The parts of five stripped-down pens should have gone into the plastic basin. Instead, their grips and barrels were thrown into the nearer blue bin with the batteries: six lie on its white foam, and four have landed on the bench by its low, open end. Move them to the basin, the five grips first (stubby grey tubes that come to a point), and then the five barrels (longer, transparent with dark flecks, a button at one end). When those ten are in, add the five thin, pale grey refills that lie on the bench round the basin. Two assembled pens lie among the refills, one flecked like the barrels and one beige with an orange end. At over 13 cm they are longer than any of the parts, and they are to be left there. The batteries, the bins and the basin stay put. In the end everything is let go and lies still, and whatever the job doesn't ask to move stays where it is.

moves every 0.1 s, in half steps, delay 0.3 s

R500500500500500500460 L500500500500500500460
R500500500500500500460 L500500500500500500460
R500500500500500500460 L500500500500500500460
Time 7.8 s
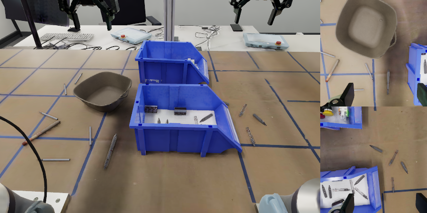C542 R562548384497600494599502485087 L450549381496600495600503492088

hold
R500500500500500500460 L500500500500500500462
R500500500500500500465 L500500500500500500477
R500500500500500500479 L500500500500500500486
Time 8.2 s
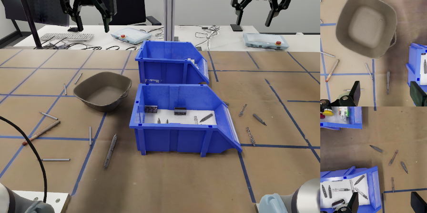C542 R562548384497600494599502485069 L450549381496600495600503492065

R500500500500500500479 L500500500500500500486
R500500500500500500486
hold
L490502507500494500500
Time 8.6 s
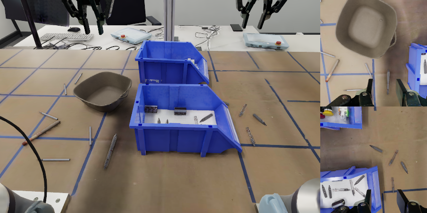C542 R562548384497600494599502485035 L450549381496600495600503492035

L464510529498478497500
L421524557496452495500
L368538588496424491500
L312550611493396487500
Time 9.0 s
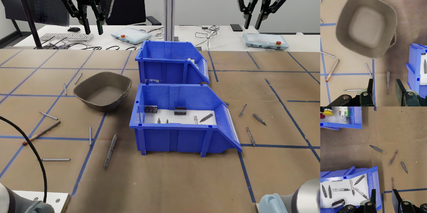C542 R562548384497600494599502485026 L449549381496600494600503492034

L261562620493376483500
L300550595493398487500
L272554588494390485500
L253558575494384485500
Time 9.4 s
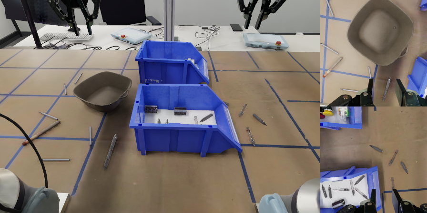C542 R562548384497600494599502485026 L436553390501600492598500520034

L301546555493408487500
L281548545493402487500
L281548532495404486500
L289544522495410486500
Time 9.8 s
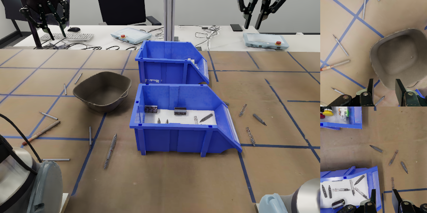C542 R562548384497600494599502485026 L409560401511599492578496562034

L325536513496426488500
L379524506497448492500
L428514503499470496500
L461508501499484498500
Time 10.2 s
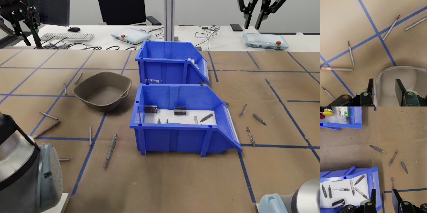C542 R562548384497600494599502485026 L383565406519598496548494588034

L481504501499492498500
L491502501
L494500502
hold
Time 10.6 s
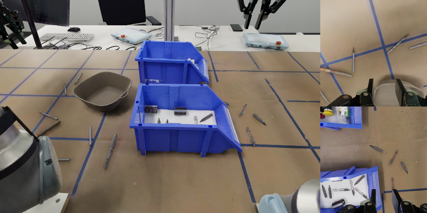C542 R562548384497600494599502485026 L372568406522597498533494594034

hold
hold
hold
R476498490
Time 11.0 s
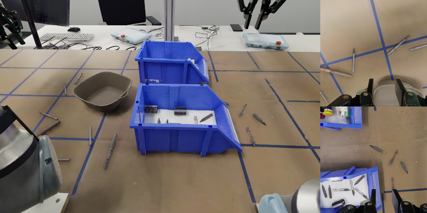C542 R562548384497600494599502485026 L371568406523597498531495595034

R411496463498498497500
R331494420497494492500
R261490367495492489500
R295492379496492491500
R282492349496492488500
R301492337499492488500
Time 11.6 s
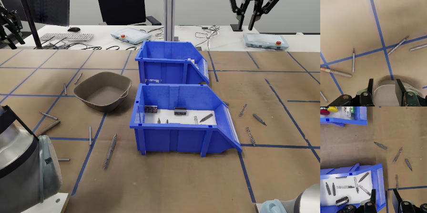C542 R552548380498600494599501486026 L371568406523597498531495595034

R349494370500494490500
R381494386501494492500
R426496425501496494500
R456498453
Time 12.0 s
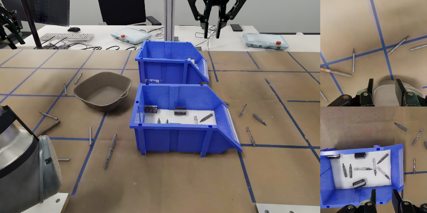C542 R526547363503600492599496489026 L371568406523597498531495595034

R478498474
R491498487
R495498494
hold
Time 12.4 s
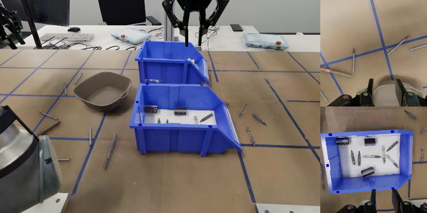C542 R515547353505600492599494491026 L371568406523597498531495595034

hold
hold
hold
hold
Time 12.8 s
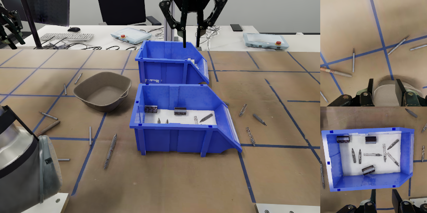C542 R514546352506600492599493491026 L371568406523597498531495595034

R499510506
R489538515501502502500
R474582526504502502500
R460632534505504504500
R447678536505504504500
R439714529506504505500
R438738517507504507500
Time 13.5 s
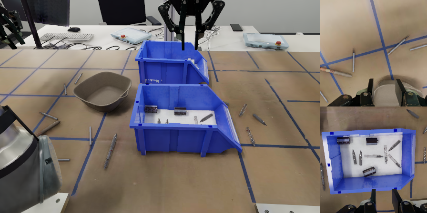C542 R513550353506600493599494491026 L371568406523597498531495595034

R443746499507504507500
R451738483507504507500
R461716469506504505500
R471682464506504505500
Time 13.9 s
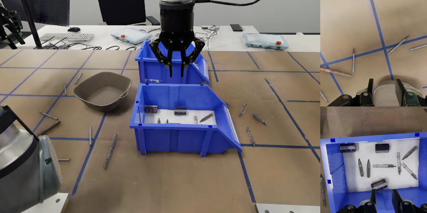C542 R506574357503600496599496489026 L371568406523597498531495595034

R481636467505504504500
R488588474
R494552482
R497528490
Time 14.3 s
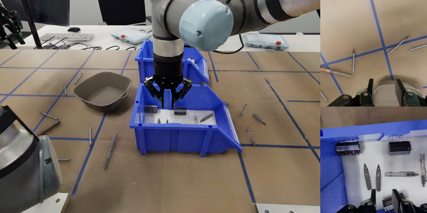C542 R501600355501600499599499487026 L371568406523597498531495595034

R498516494
R498508497
R499506498
R499504498
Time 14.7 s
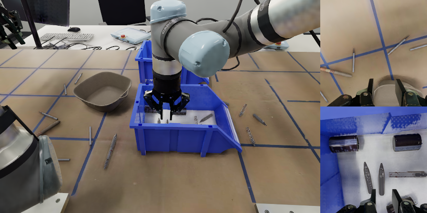C542 R500607353500600500599500486026 L371568406523597498531495595034

hold
hold
hold
hold
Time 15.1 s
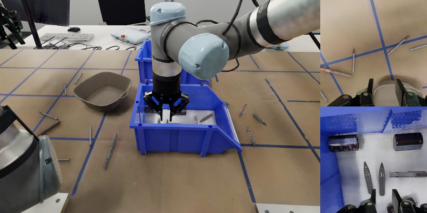C542 R500608352500600500599500486026 L371568406523597498531495595034

hold
R500510500500498500491
R500522500500498500491
R500532500500498500491
R500540500
R500542500
R500544500
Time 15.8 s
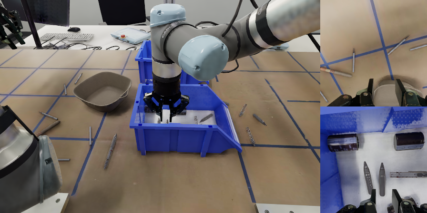C542 R500610352500600500599500487023 L371568406523597498531495595034

R500546500
R500546500
R502536499
R502524499
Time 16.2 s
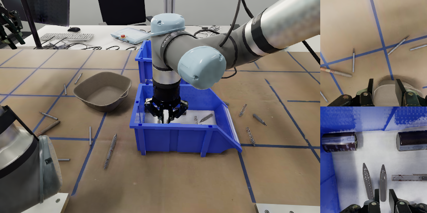C542 R500614352500600500599500487017 L371568406523597498531495595034

R500514500500500500482
R500506500500500500482
R500502500500500500482
hold
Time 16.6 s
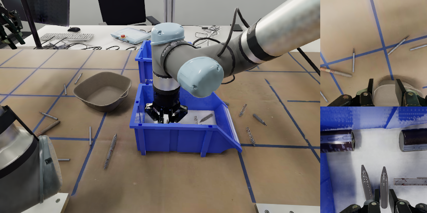C542 R500619352500600500599500487017 L371568406523597498531495595034

R500500500500500500491
R500500500500500500491
R500500500500500500491
hold
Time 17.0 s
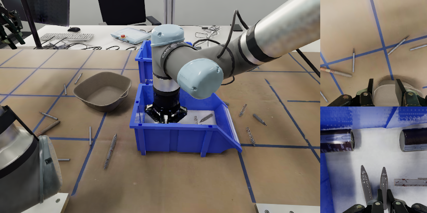C542 R500620352500600500599500487009 L371568406523597498531495595034

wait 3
R500488500
R500476500
R500464500
R500454503
R500448503
R500448503
R498446501
R498446501
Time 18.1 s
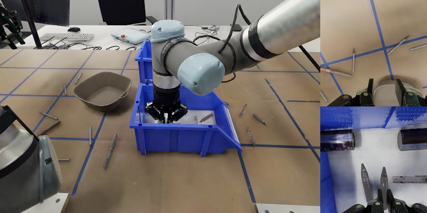C542 R500616352500600500599500487009 L371568406523597498531495595034

R498454501
R498466501
R498478501
R498486501
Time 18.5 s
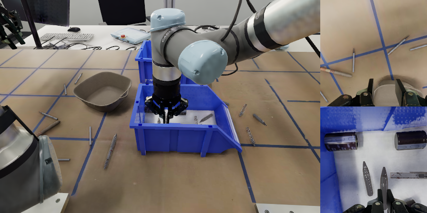C542 R500611352500600500599500487009 L371568406523597498531495595034

R498492501
R500496500
R500498500
hold
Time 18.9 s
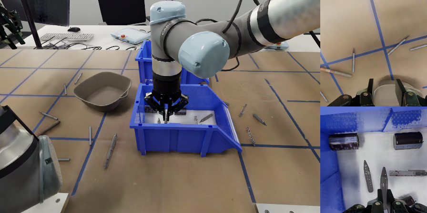C542 R500608352500600500599500487009 L371568406523597498531495595034

hold
hold
hold
R493494507
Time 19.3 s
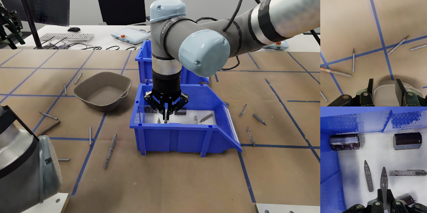C542 R500607352500600500599500487009 L371568406523597498531495595034

R473470524500504500491
R442434547500510500491
R412394566500516500491
R387360576500522500491
R375336576500524500491
R375326566499526498491
R387338552499522498491
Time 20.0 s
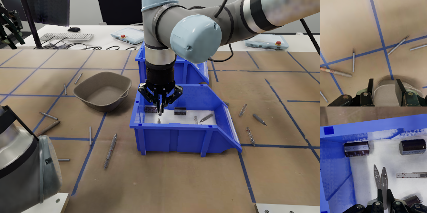C542 R494600357500600500599500484009 L371568406523597498531495595034

R413370536499518498491
R444412521500512500491
R467448512500508500491
R484474504
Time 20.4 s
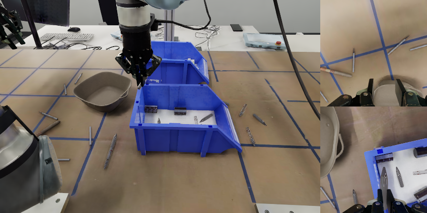C542 R479580365500600500597500474009 L371568406523597498531495595034

R491488501
R496496501
hold
hold
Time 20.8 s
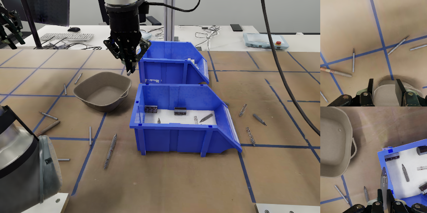C542 R474572367500600500595500470009 L371568406523597498531495595034

hold
hold
hold
R491510509
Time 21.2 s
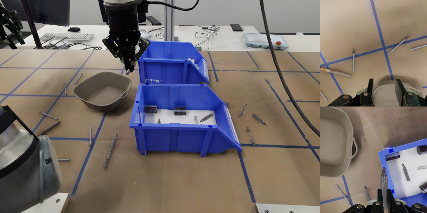C542 R473571367500600500595500469009 L371568406523597498531495595034

R463532531500504500491
R423566561500510500491
R378612591500518500491
R340660613500524500491
R366638592500520500491
R352670592500522500491
R348694583500524500491
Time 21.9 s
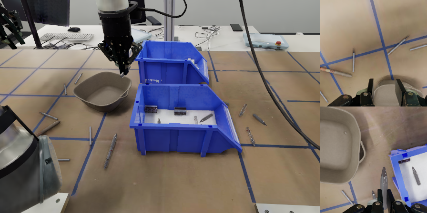C542 R465578374500600500594500466009 L371568406523597498531495595034

R378660563500518500491
R378676556500520500491
R391668544500518500491
R410644533500514500491
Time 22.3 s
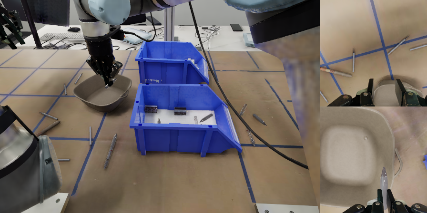C542 R447598385500600500590500457009 L371568406523597498531495595034

R438606523501510502491
R462566513501506502491
R480536507
R490516503
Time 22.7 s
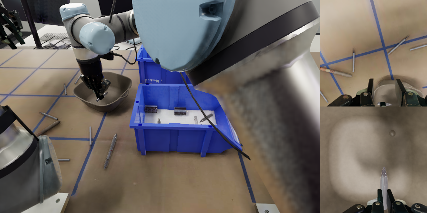C542 R434618391500600499587499451009 L371568406523597498531495595034

R494506502
hold
hold
hold
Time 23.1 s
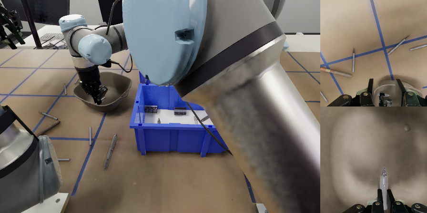C542 R431624392500600500586500449009 L371568406523597498531495595034

hold
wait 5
R502498499500500500518
R503498500500500500518
R503500500500500500518
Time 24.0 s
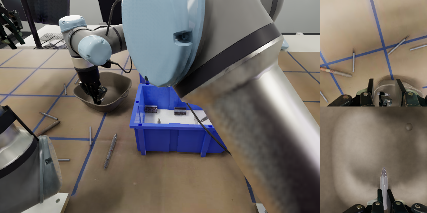C542 R430624392500600500586500449009 L371568406523597498531495595034

R501500502500500500518
R501500502500500500512
hold
hold
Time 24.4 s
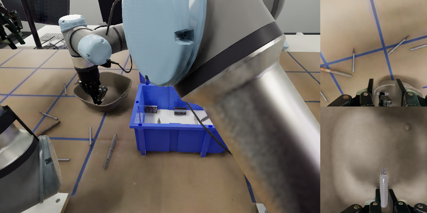C542 R430624392500600500586500449021 L371568406523597498531495595034

R516478501502502499500
R556424496503504498500
R617354485506510495500
R677294466510514493500
R656322466510512493500
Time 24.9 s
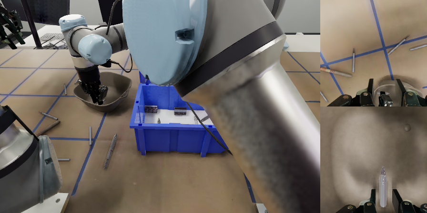C542 R431623392500600500586500449027 L371568406523597498531495595034

R683312447509512491500
R682330435509512491500
R644372443507510493500
R620400448506508495500
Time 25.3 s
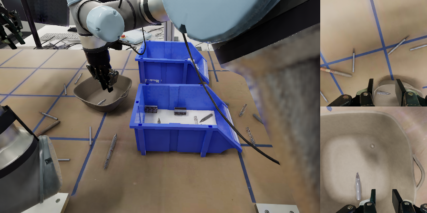C542 R447603390502600503584500445027 L371568406523597498531495595034

R577440464505504496500
R545466477
R525482487
R513492493
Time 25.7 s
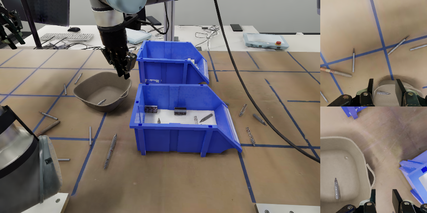C542 R465586383505600506581500442027 L371568406523597498531495595034

R505496496
hold
hold
hold
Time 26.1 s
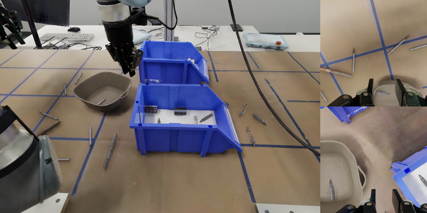C542 R470583381506600507581500441027 L371568406523597498531495595034

hold
R510502500
R540502501502502499500
R586506500503504498500
R637508495506508498500
R685514483508510497500
R720522467509512496500
